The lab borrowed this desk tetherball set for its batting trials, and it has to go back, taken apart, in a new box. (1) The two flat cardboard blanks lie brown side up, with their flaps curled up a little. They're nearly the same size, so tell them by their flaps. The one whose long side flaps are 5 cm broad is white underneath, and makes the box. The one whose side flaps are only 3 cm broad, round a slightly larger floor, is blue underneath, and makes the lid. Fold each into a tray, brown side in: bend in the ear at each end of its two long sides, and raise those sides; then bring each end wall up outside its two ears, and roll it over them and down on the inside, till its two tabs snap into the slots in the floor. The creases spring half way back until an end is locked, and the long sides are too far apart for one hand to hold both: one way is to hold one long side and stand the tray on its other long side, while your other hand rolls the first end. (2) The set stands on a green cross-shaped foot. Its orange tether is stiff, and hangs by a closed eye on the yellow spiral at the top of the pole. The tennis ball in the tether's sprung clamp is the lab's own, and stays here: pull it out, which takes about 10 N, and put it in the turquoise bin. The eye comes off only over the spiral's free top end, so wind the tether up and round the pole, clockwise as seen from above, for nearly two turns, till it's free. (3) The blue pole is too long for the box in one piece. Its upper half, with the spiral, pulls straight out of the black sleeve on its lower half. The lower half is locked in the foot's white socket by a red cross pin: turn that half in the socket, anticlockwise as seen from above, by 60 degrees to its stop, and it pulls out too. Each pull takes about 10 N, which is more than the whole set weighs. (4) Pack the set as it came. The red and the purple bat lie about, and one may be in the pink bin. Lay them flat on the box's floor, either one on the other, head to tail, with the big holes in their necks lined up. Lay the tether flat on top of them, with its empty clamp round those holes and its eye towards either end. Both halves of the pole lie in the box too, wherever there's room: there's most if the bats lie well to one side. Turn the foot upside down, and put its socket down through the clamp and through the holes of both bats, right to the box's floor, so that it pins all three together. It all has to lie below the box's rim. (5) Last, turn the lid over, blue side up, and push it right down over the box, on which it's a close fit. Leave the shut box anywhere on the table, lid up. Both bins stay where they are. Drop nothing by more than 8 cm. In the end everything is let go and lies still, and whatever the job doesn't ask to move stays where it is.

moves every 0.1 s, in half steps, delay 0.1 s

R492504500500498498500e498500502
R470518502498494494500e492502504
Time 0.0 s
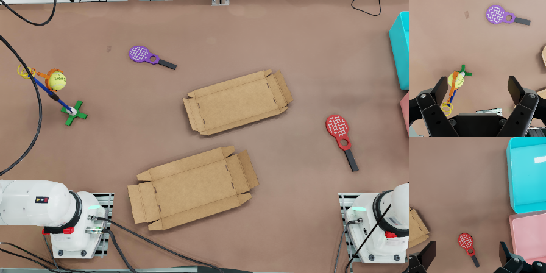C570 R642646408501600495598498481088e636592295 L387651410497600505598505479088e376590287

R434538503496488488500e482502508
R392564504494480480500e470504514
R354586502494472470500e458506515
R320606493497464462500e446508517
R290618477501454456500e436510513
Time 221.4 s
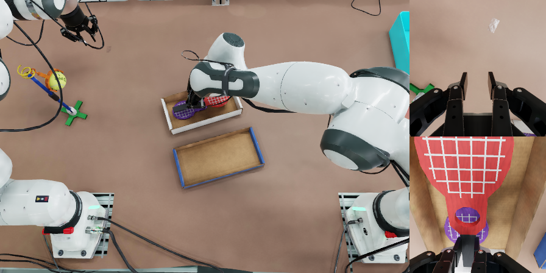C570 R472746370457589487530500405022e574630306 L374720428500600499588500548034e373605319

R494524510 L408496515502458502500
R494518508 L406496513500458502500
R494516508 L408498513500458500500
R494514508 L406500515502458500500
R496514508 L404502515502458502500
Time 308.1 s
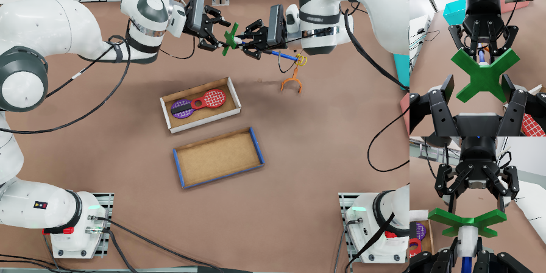C570 R516703410411540521512477597029e621604316 L512697412588547500488522403076e392614326

R492480512 L504506488
R492480512 L504508488
R492482512 L504508488
R492488510 L502508490
R492494506 L500506494
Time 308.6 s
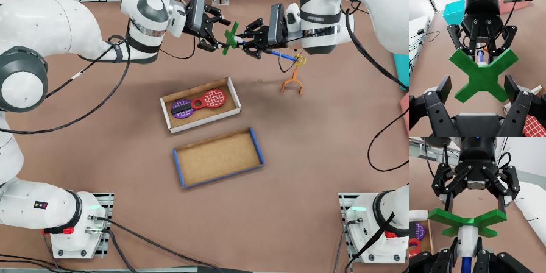C570 R516701411411540521512477596029e621604316 L513696411588547499487522403080e392614326

R494498504 L498504498
R494502500
R494504500 L482490504
R496504500 L468482504
R496504500 L458476503
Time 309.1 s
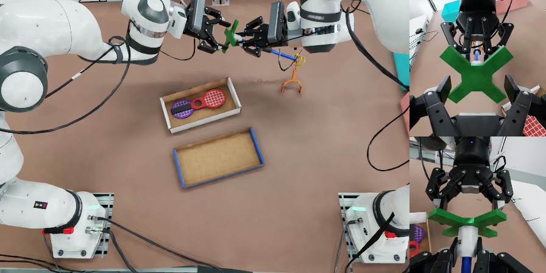C570 R516700412411539521513478597029e621604315 L512697411588547499487521403080e392614326

R496504500 L464480499462480501500
R498504502 L476484494422460501500
R498504502 L488490490390444500500
R500504504 L494494492376436500500
R500504504 L496496494372434502500
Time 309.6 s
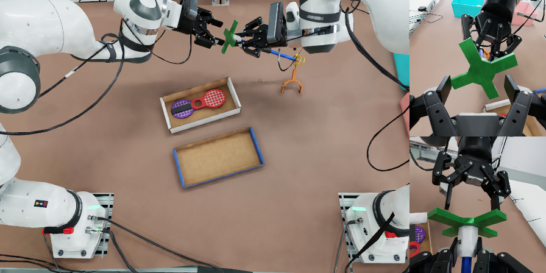C570 R515700411411539521513478597029e621604315 L508695411588547500509483402080e390611324

R500504504 L498498494370432502500
R500504504 L500496496370432502500
R500504504 L500496496370432502500
L500494496368432502500
L498494498368430502500
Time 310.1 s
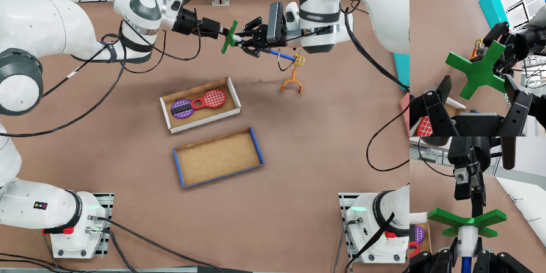C570 R515700411411539521513478597029e621604316 L508695411588548499544419460080e392611323

L498492498368430502500
L500492498368430500500
L500494498368430500500
L500494498370430500500
L500496498370432502500
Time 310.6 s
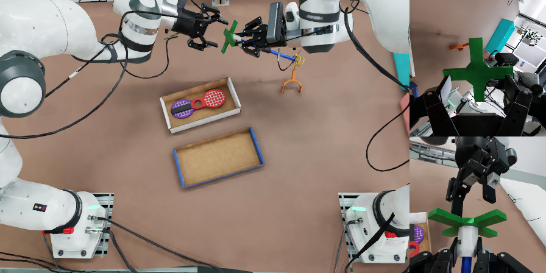C570 R515701412411539521513478597029e621604316 L507695411588548500540426555080e393610322

L500494496370432502500
L500494496368432500500
L500492498368430500500
L500494498368430500500
L500494498370432502500
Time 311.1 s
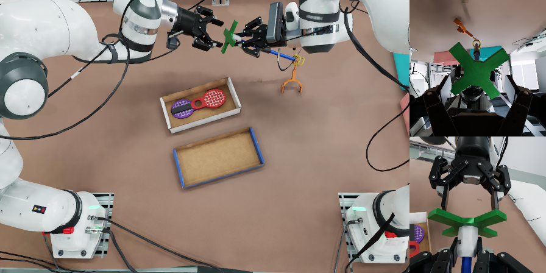C570 R515701412411539521513478597029e621604316 L507695411588548499501499600080e394610321

L500494496370432500500
L502492496370432500500
L502494496370432500500
L502494496368432500500
L510498496408454501500
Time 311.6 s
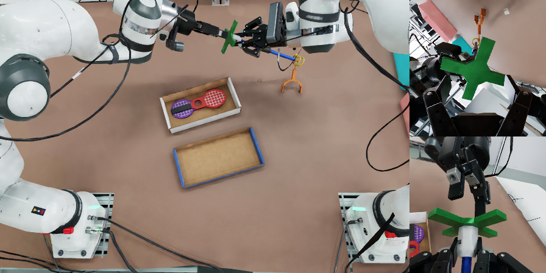C570 R515701412411540521513478597029e621604316 L507695411588547500461572557080e395610320

L518500498446474499500
L522502500476490498500
L520502502488496498500
L520506506492498498500
L522508508
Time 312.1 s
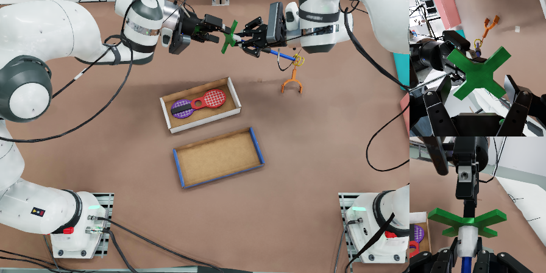C570 R515701412411540521513478597029e621604316 L509695410588547499455585527080e396610320

L526512510
L530512512496500498500
L528510514
L524508518
L520504518
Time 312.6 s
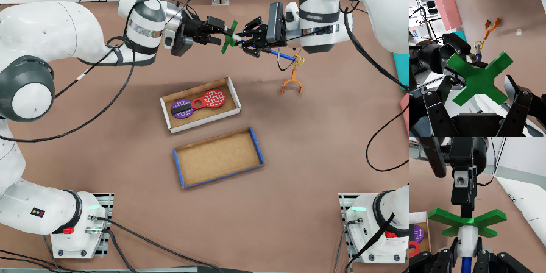C570 R515701412411540521513478597029e621604316 L511696408589546498456586526080e397611321

L516502518
L516502518
L516502518
L514504516
L510504512
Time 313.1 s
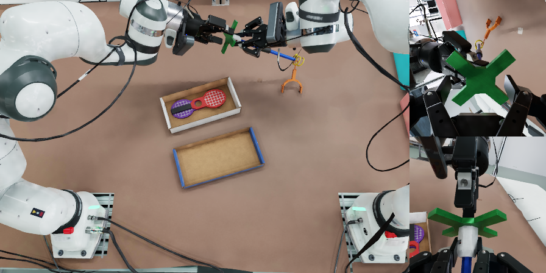C570 R515701412411540521513478597029e621604316 L512696410589546498456586525080e398612321

L506504506
hold
hold
L496496496
L496496496
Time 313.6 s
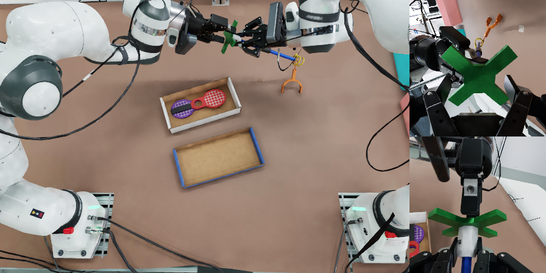C570 R515701412411540521513478597029e621604316 L514697411589546498456586524080e399613323

L496498496
L496498496
L496498496
L496498496
L496498496
L496498496
L496498496
L496498496
L496498494
L496500494
L496502496
L496504496
L496504496
L496502496
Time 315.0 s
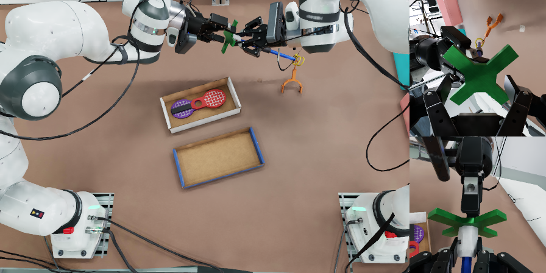C570 R515701412411540521513478597029e621604316 L514696411589545498456587524080e399613322

L496502496
hold
hold
hold
hold
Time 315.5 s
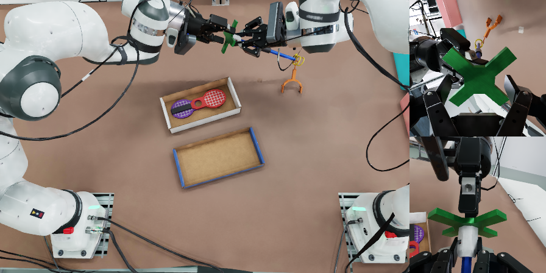C570 R515701412411540521513478597029e621604316 L513697411589546498456586524080e399613322

hold
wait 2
L502500500500502500460
L502500500500502500460
L502500502500500498460
L502498504500500498460
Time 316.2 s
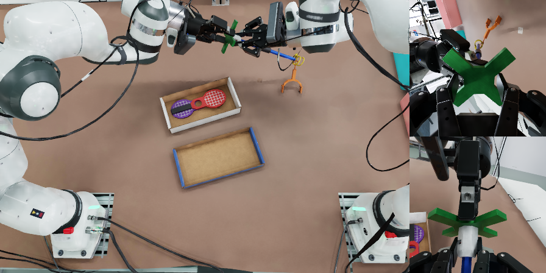C570 R515701412411540521513478597029e621604316 L513697410589546498456586525055e399613322

L506498502500500498460
L506498502500500498460
L506498502500500498460
L506498502
L506498502
L506498502
L506498502
L506498502
L506498502
L504498502
L504496502
L504496504
L504496504
L504496504
L504496504
L502496502
R498500498498500500537 L502496502
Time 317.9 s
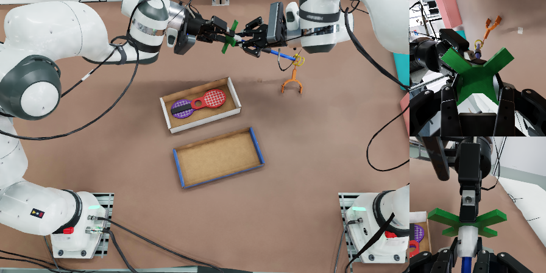C570 R515701412411540521513477597029e621604316 L513697410589546497456586525050e399613322

R498500498498500500537 L502496502
R498500498498500500537 L502496502
R498502498498500500529 L500496502
R498504498498500500516 L496496504
R500506498 L496496504
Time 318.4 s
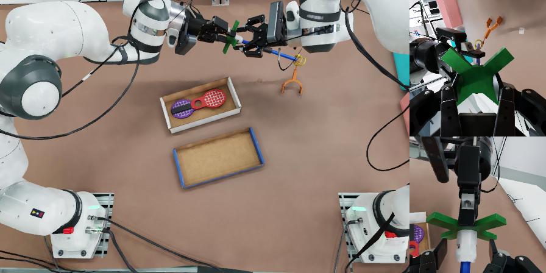C570 R515700412411540521513477596064e621604315 L514697410589545497457587525050e399613323

R500506498 L496498502
R500506498 L496498502
R500506498 L496500500
R500506500
R500506500
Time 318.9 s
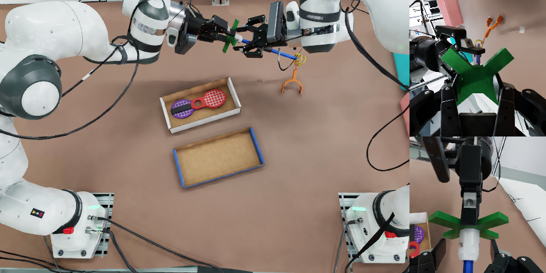C570 R515700411411540521513478597066e621604315 L514697411589545497457587524050e399613323

R500504500
hold
R506500500
R510498500
R516494498
R516494498
R520490498 L500500496540520501490
R526488496 L500500496578540499490
R524486496 L498500496574536499490
R522486494 L498500496588544499490
R518486494 L498500496604552499490
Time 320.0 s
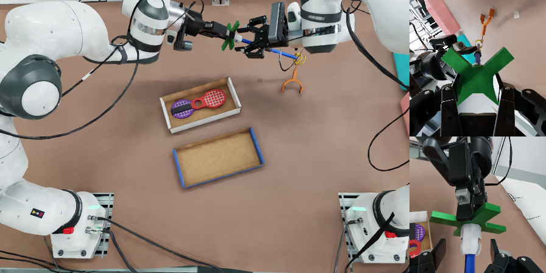C570 R517701411411540522514478597066e621603315 L513697411589545498464573558050e399613323

R514488494 L498500496616560498490
R514488494 L498500496588544499490
R514488494 L498502496592548499490
R512490496 L498506496606554501490
R510492496 L498508496618560502490
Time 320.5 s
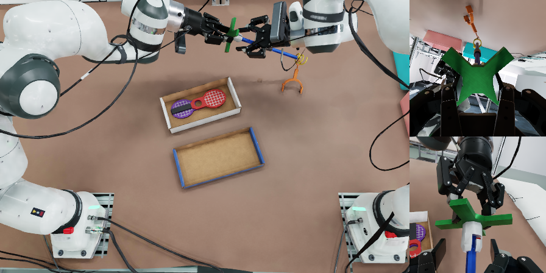C570 R518700411411540521513478597066e622603314 L514696411590544498493519598050e398613323

R504496498 L496510496590546503490
L496514496594548503490
L496516498608554504490
R498504502 L496516498622560504490
R498504502 L496516498592546503490
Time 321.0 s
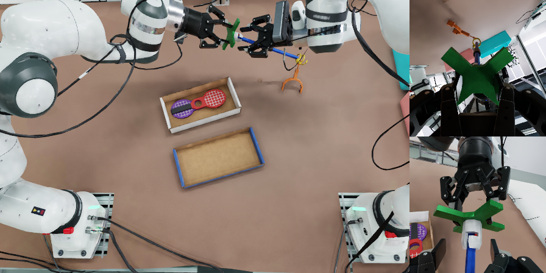C570 R519699410411540521513478597066e622602313 L514695411590543497526452584050e397613323

R498502502 L496516498596548503490
R498502502 L496516500610554504490
R498502502 L496516500622560504490
R498502502 L498516500592546505490
R498502502 L498516500596548505490
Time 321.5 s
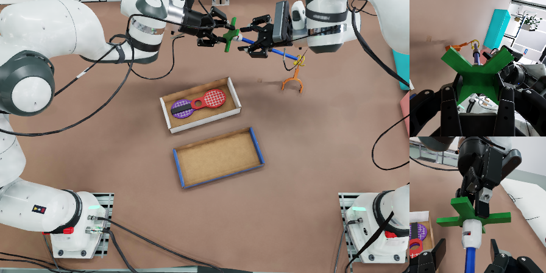C570 R519699410411540521513478597066e622602313 L513695411590544498543412521050e395613324

R498502502 L498516500610554504490
R498502502 L498516500622560502490
R498502502 L498516500594546503490
R498502502 L496518502600548505490
R498502502 L494522504612554506490
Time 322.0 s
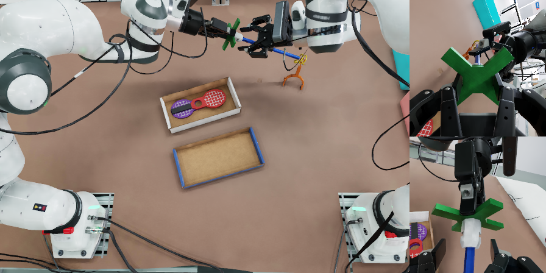C570 R519699410411540521513478597066e622602313 L514694410590543498536422450050e394614325

R498502502 L496520502622560504490
R498502502 L496520504592544505490
R498502502 L494524506598546505490
R498502502 L492526506612552506490
R498502502 L494528506626558504490
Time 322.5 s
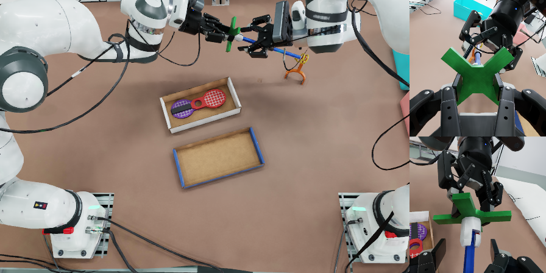C570 R519699410411540521513478597066e622602313 L514694410590543497509473404050e392614326

L494528506596544505490e496508508
L494524504600548505490e496508508
R498500504 L496520504612554504490
R498498504 L498516504628562504490
R498498504 L498514502592544503490
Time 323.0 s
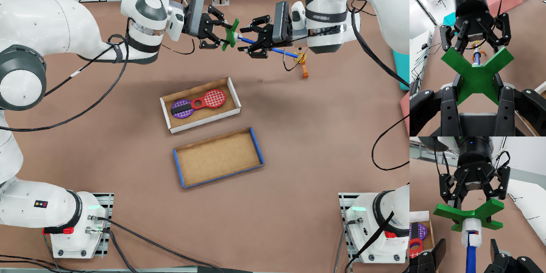C570 R519699410411540521513478597066e622602313 L513695411590544498477544413050e391615327

R498498504 L500512502554526505490
L500512502524512504490
L500510502512504504490
L500510502506502504490
L500510502
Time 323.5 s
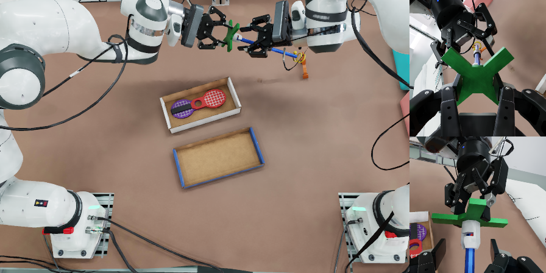C570 R519699411411540521513478597066e622602313 L513696411590544498465567435050e391615327

L500508500
L500508500
L500504500
hold
hold
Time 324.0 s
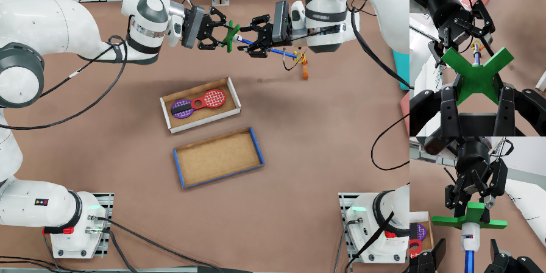C570 R519699411411540521513478597066e622602314 L513697411589545498464568436050e390616328

hold
hold
hold
R504492500 L502490500
R506482500 L506482500
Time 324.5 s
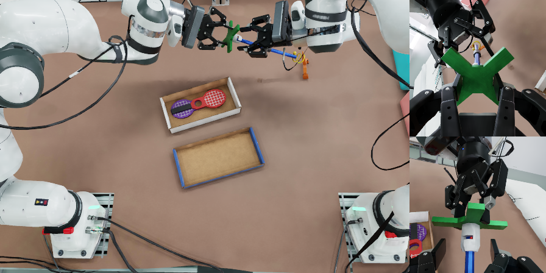C570 R519699411411540521513478597066e622602314 L513697411589546498464568436050e390616328

R510474500 L508472500
R514466498 L510464502
R516462494 L510458502e492494496
R518456492 L512456502e490494498
R520454490 L510454504
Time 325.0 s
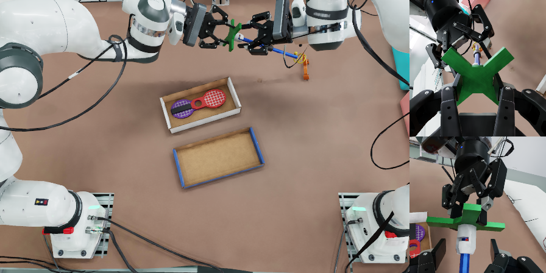C570 R519696412411540521512477596066e622602313 L515694410589546498463567436050e390615328

R522454488 L510458506
R520464486 L506470508
R520476484 L502478506
R518486482 L502484504
R518492482 L500488504
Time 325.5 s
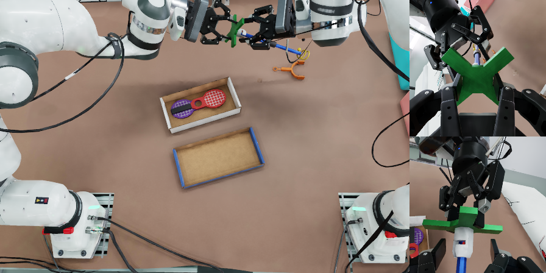C570 R520691413411539522513476596066e623600310 L516689410589546498464567436050e389615328

R516494482 L500488504
R516492482 L500488504
R516492482 L500488504
R512492486 L500490502
R510494492 L500494500
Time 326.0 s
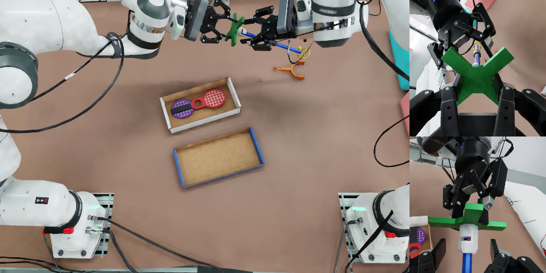C570 R521691411411540521513478597066e623599309 L516688411589546498464568436050e389614327

R504496496
hold
R496502502 L500504498
R496504504 L500504498
R496502504 L500504498
R496502504 L502502496
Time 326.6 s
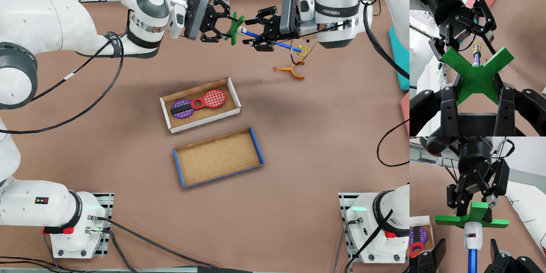C570 R522690410411540521513478597066e624598307 L516688411589546499464568436050e389614327

R496502504
R496502504
R496502504
R496502504
R496502504
R496502506
R498502506
R498502506
R498502506
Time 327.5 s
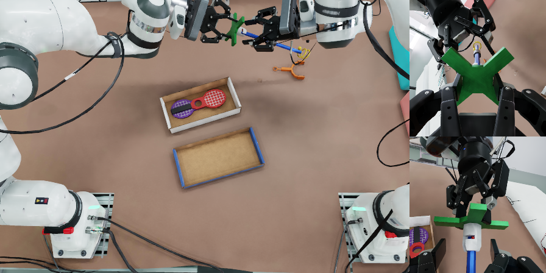C570 R522690410411540521513478597066e623598307 L516688411589546498464567436050e389614327

R498500506
R498500504
hold
hold
hold
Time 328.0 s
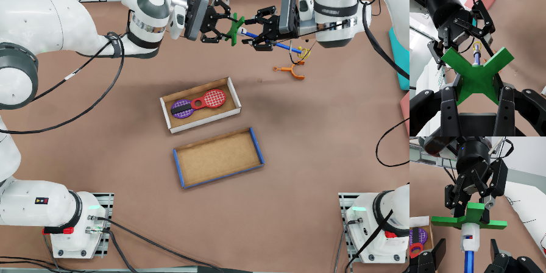C570 R522690411411540521513478597066e624598308 L516688411589546498464568436050e389614327

hold
R526484494500500498476
R550468487500500496476
R572452481498502496477
R562454475498502498493
R554462467494502482500 Le486506510
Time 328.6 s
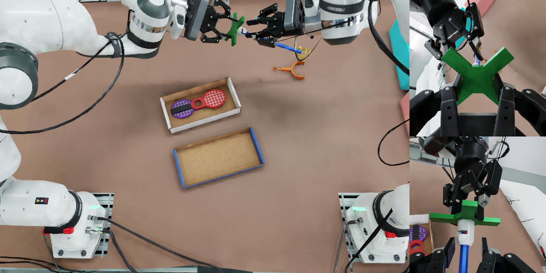C570 R526687412411540521513478597042e625597306 L516688411589546498464568436050e389614327

R543476461490502468500 Le484508512
R527484464491502464500 L478492502498500498490
R516486472492504466500 L454492503496498500490
R508492476494504470500 L434492503494498500490
R506498480494506474500 L422488495492500502490
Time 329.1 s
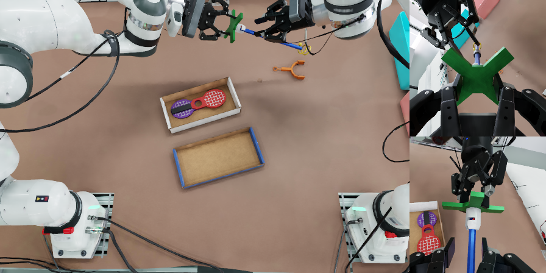C570 R532684409419556517507481598042e625594300 L514685412590544499466567434050e386614327

R504498486494506474500 L430494487486500500490
R502496490494506476500 L440500481482498500490e450484491
R500494494496506476500 L452508477478496498490e454492495
R498492496496506476500 L458512477476496498490
R498494496496504476500 L464518479474498496490
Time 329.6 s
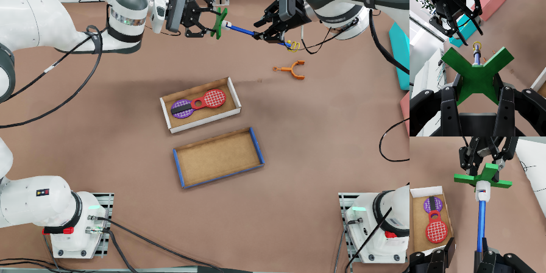C570 R532686407431570515505484599042e624594298 L503683413591541497470561427050e379612326

R498494498496504476500 L470520484474496496490
R496496498494504478500 L474520486474496494490
R494500498494504478500 L480520488472496492490
R492502498492502478500 L482520488472496490490
R492504498492502478500 L484520492472494490490
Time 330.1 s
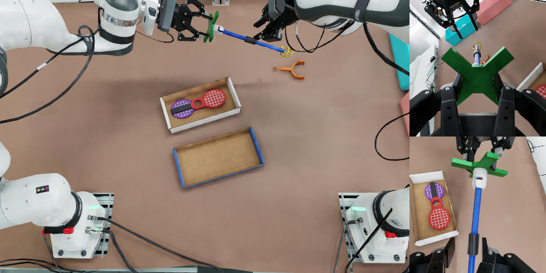C570 R532686407444581514503485599042e623594298 L497686412592539493473550418050e375612327

R490506500490502478500 L484520494472494490490
R490506500490502478500 L484520492472494490490e468524520
R488510502488502470500 L478526492464492485490e464528523
R486512502489502462500 L474530492456490483490
R482518504487502458500 L468534490450490481490
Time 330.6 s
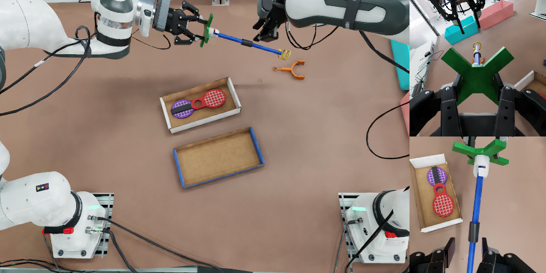C570 R532688406460591510501489599042e620596302 L493690411594533491479535409050e371615329

R478522506487502456500 L468536492448490481490
R480540516487502454500 L468536492448488481490
R482558522487504454500 L468536492448488481490
R482576528489504462500 L468536490448488481490
R482586528490502470500 L470534488450490481490
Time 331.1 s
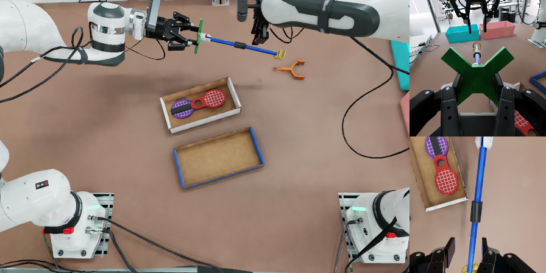C570 R532695407489599503500497600042e612603311 L485697412597521490489505401050e365620333

R484564522494500480500 L480524488462492485490
R486550512498500488500 L478524486462492485490
R488536504 L478526486456492483490
R492516496 L484520484466494486490
R490516494 L480522484466494486490
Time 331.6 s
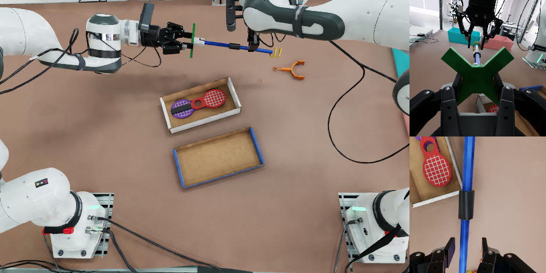C570 R531709410500600499500501600042e605613320 L480703412599512492495480402050e360625336

R490518494 L482520486468494486490
R488522496 L482520486468494488490
R490520494 L488514484476496490490
R490514494 L490512484478496490490
R492506492 L492510482478496490490
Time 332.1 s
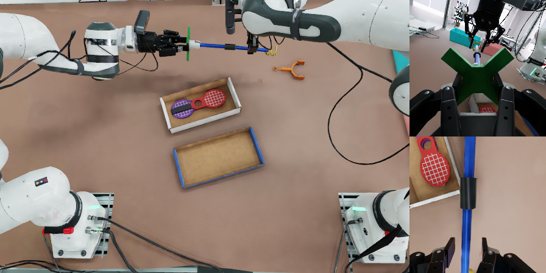C570 R531712411500600498500502600042e605614321 L476707412600506495498464407050e357629337

R492500492 L492510482478496490490
R492496492 L490512482478496490490
R492496492 L490514482478496490490
R494496490 L492512482482498490490
R498496490 L496506480486500492490
